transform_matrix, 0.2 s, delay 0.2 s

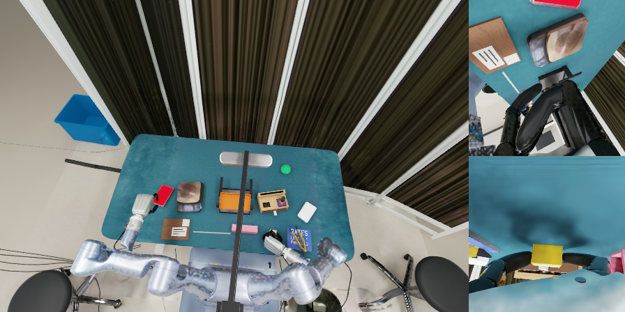R 284 -201 16, 71 -10 -69, 5 99 -9, 35, tips -10 92 121, -24 122 145, -25 78 85, -39 80 71, -56 81 63. L 341 413 182, 33 -61 -72, 91 1 42, 14, tips 28 96 115, 54 113 138, 40 78 77, 54 79 64, 69 81 54. Camera -84 1 1346, 54 3 -84, 8 -100 2
right matrix: -0.698 0.053 0.714 0.284 -0.026 0.995 -0.099 -0.201 -0.716 -0.088 -0.693 0.016; gripper: 0.035; thumb: -0.010 0.092 0.121; index: -0.024 0.122 0.145; middle: -0.025 0.078 0.085; ring: -0.039 0.080 0.071; little: -0.056 0.081 0.063
left matrix: 0.251 0.908 0.335 0.341 0.791 0.007 -0.612 0.413 -0.558 0.418 -0.717 0.182; gripper: 0.014; thumb: 0.028 0.096 0.115; index: 0.054 0.113 0.138; middle: 0.040 0.078 0.077; ring: 0.054 0.079 0.064; little: 0.069 0.081 0.054

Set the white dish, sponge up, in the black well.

right matrix: -0.800 0.099 0.593 0.300 0.025 0.991 -0.131 -0.196 -0.600 -0.090 -0.795 0.055; gripper: 0.014
left matrix: 0.252 0.908 0.335 0.341 0.790 0.007 -0.613 0.413 -0.559 0.419 -0.716 0.182; gripper: 0.020; thumb: 0.028 0.096 0.114; index: 0.053 0.112 0.138
